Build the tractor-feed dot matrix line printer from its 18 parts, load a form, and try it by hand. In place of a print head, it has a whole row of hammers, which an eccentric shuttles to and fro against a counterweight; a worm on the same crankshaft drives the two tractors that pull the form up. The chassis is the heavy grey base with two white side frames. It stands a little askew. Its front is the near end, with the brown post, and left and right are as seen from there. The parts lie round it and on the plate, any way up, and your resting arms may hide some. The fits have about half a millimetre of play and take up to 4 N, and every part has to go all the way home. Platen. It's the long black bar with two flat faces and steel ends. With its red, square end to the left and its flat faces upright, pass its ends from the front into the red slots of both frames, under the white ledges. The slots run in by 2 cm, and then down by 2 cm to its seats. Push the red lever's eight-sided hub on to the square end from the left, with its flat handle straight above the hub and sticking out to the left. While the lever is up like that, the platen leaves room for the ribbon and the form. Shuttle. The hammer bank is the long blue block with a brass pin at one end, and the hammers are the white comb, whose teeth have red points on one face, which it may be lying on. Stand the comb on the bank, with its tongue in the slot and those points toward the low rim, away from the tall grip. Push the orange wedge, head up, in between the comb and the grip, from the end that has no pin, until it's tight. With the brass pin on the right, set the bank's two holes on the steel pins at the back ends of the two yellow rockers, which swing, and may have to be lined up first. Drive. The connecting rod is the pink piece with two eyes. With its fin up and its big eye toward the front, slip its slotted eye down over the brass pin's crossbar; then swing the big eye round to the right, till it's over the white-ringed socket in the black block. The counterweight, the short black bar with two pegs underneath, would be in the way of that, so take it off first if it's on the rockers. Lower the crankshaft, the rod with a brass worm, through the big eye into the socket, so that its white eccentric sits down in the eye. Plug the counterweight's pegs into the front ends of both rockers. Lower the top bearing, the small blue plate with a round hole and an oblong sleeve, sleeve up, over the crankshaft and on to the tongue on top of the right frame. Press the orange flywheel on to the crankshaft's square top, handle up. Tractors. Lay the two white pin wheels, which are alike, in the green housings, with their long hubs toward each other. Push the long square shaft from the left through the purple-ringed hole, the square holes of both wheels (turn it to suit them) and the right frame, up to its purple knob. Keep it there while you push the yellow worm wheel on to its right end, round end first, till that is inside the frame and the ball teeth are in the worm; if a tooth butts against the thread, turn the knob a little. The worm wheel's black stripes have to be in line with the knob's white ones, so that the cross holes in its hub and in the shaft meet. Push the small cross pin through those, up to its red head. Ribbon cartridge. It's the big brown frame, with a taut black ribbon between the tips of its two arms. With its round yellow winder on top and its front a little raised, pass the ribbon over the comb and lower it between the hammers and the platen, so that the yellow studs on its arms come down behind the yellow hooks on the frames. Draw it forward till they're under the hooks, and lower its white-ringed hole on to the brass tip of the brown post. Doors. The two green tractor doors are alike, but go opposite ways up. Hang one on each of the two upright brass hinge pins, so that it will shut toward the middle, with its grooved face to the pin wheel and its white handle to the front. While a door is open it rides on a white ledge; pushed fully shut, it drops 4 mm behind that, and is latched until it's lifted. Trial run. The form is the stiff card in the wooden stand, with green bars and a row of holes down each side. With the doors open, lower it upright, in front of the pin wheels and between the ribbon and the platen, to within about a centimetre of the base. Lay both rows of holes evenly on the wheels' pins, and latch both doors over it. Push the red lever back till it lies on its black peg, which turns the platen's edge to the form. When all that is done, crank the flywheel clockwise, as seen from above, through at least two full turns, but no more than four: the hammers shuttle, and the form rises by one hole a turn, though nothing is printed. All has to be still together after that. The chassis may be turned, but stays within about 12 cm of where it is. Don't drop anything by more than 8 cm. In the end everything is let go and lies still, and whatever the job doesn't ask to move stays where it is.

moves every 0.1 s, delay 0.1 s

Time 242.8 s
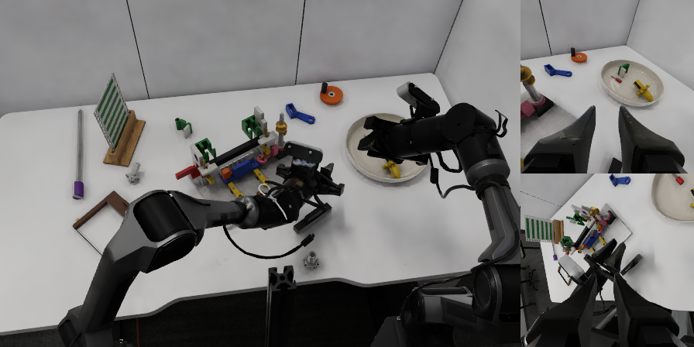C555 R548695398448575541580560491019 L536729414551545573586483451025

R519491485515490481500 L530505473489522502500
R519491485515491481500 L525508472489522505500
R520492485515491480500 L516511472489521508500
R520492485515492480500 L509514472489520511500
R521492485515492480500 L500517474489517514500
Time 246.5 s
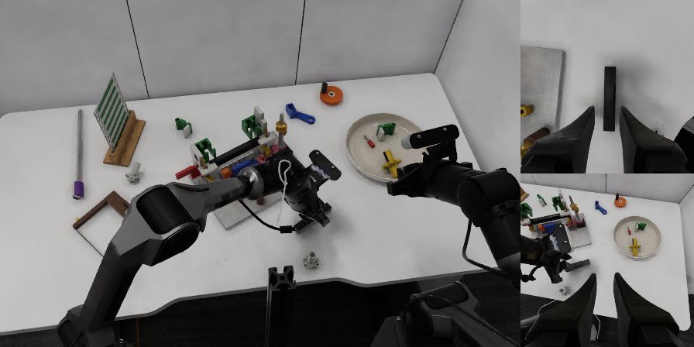C555 R563690383477572566595503531019 L527746395524595520562501421027

L506511503
L506510503
L506506503
L506505503
L506505504
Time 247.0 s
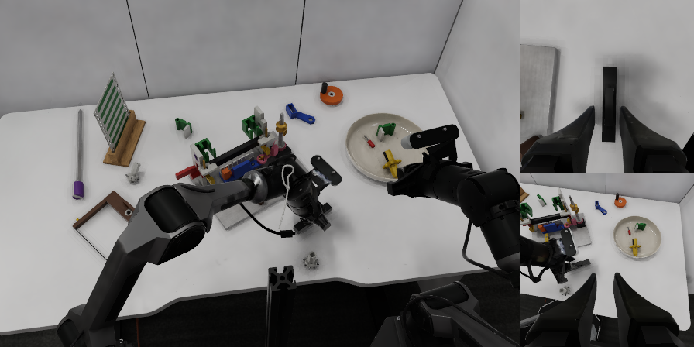C555 R563690383477572566595503531019 L528751396524595520562501421027

L506505504
L506506504
L506504503
L505501502
L504499502
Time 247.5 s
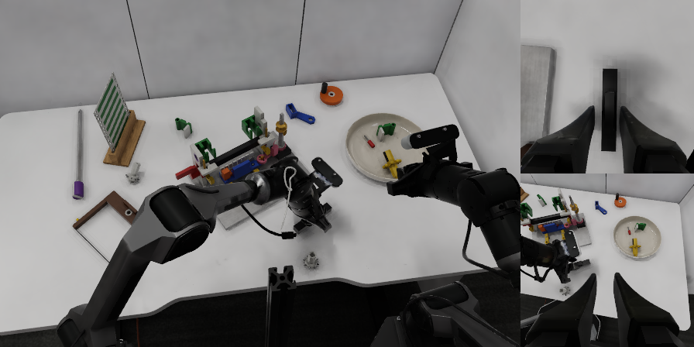C555 R563690383477572566595503531019 L529754396524595520562501421027

L504498502
L504498502
L504498501
L503498501
L502499500
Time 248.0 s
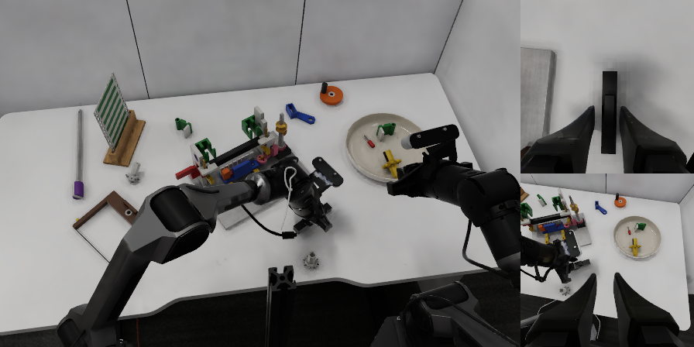C555 R563690383477572566595503531019 L529754397525595521562501421027

hold
hold
hold
hold
L500500500500501500473
L500500500500501500473
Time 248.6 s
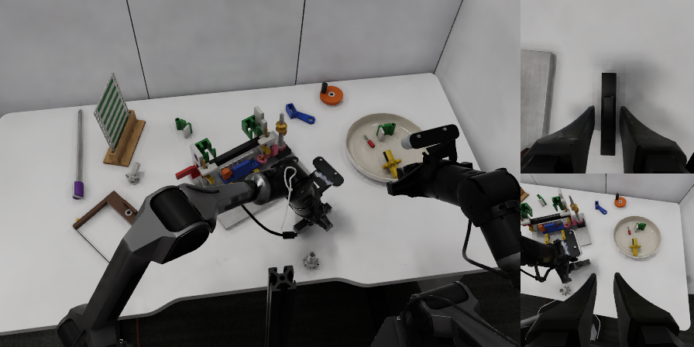C555 R563690383477572566595503531019 L530754397526594521561500421020

L500500500500500500487
L499500500500500500491
L499500500500500500491
L499500500500500500491
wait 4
L501488499
L502477498
L499461500
L498448503
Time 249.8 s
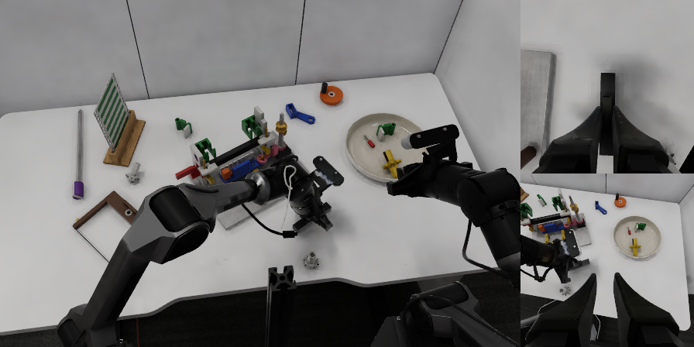C555 R563690383477572566595503531019 L529752397525595520561500421010

L485448511501502500491
L472455519
L463472522499503501491
L460486524499503501491
L463494519499503501491
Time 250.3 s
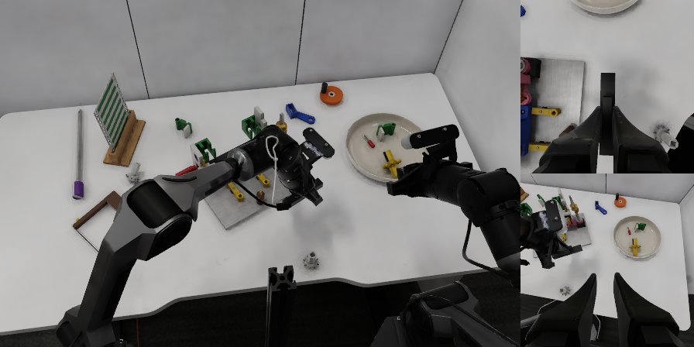C555 R563690383477572566595503531019 L521736403526594520560500420010

L463501517499503501491
L464502515499503501491
L467502516500503500491
L470503515501503499491
L474503513501503499491
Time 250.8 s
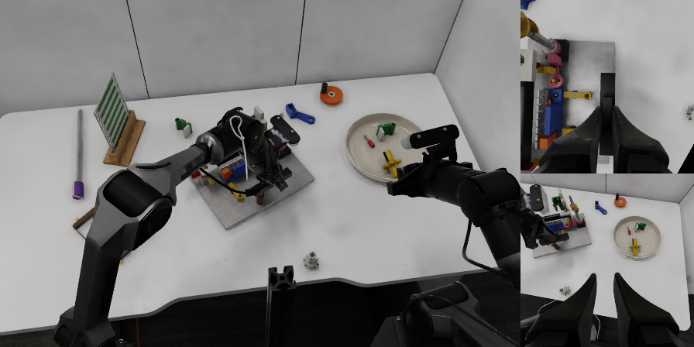C555 R563690383477572566595503531019 L505738411525595517558499418010

L479504510
L483502508
L490500505
L495502503
L499503501
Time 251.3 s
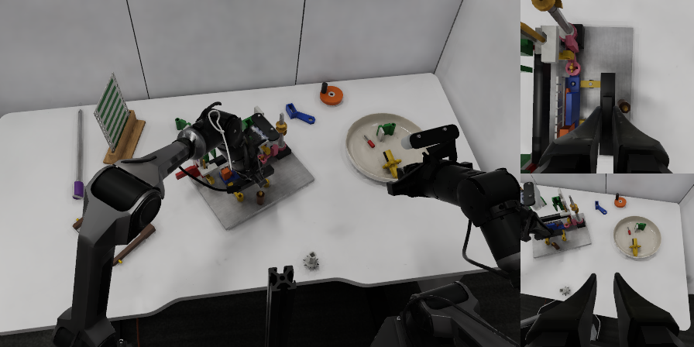C555 R563690383477572566595503531019 L496741414526595516556499417010

L500505501
L500505501
L499506501
L499508501
L499508501
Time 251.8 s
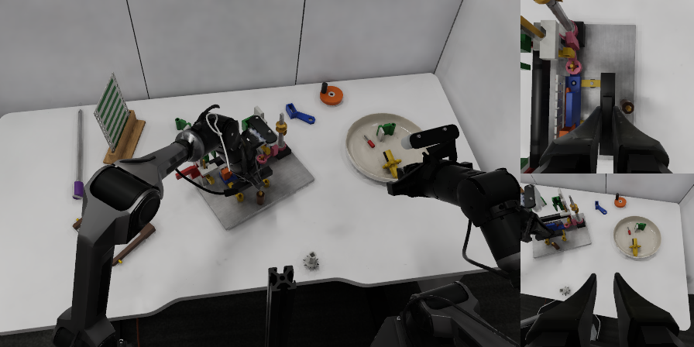C555 R563690383477572566595503531019 L495743415526595517556500417010

L500506500
L501504500
L501502500
hold
hold
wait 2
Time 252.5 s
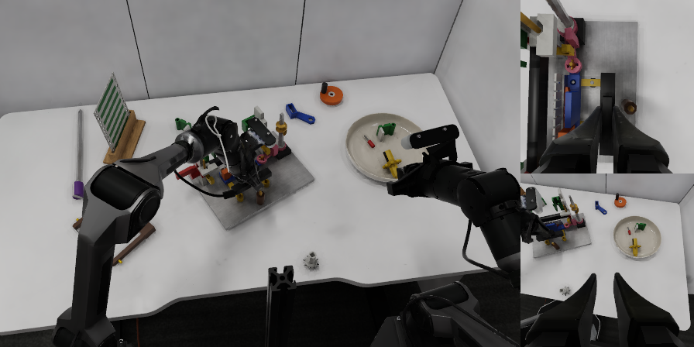C555 R563690383477572566595503531019 L495744415527595517556500417010

hold
hold
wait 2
L503501499501501499491
L505504498
L504504498
